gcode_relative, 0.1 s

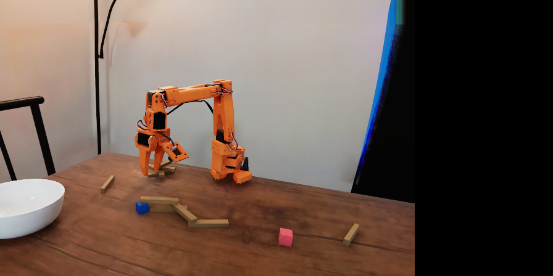R 150 -153 64, -1 0 -100, -94 35 1, 23. Camera 635 88 275, -94 -23 -24, -26 96 8

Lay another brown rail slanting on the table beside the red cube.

G91 G1 X-14.1 Y-6.2 Z-0.6 A0.1 B0.1 C-8.9 S23.2
